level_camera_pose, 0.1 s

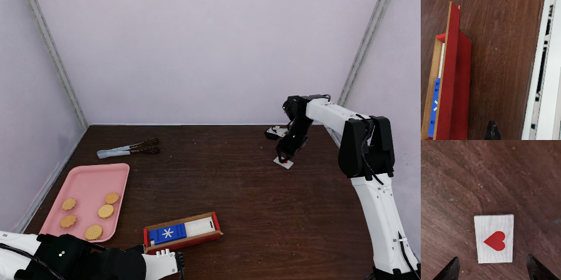R 289 625 657, -10 99 8, 68 0 73, 65. L -108 574 227, 55 72 41, 23 35 -91, 0. Camera 665, 0 64 77, 100 0 0
R572656414490599508568500573065 L473643307555572541523535409000

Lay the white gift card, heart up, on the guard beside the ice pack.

R572658415489599510568500574066 L473643307555572542523535409000
